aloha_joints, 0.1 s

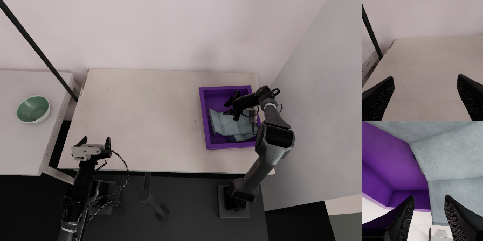R joints -14 107 -75 36 63 66, 388 -269 84, 17 52 -84, -98 13 -12, 43. L joints -2 1 1 6 18 -8, 185 298 141, 96 0 -29, 1 -100 0, 94. Camera -127 -43 936, 47 -1 -89, 2 -100 2
[-0.033, 0.011, 0.023, 0.104, 0.317, -0.147, 1.00, -0.241, 1.873, -1.318, 0.622, 1.100, 1.150, 0.45]

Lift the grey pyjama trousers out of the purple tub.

[-0.033, 0.011, 0.023, 0.104, 0.317, -0.147, 1.00, -0.244, 1.830, -1.339, 0.653, 1.195, 1.150, 0.44]
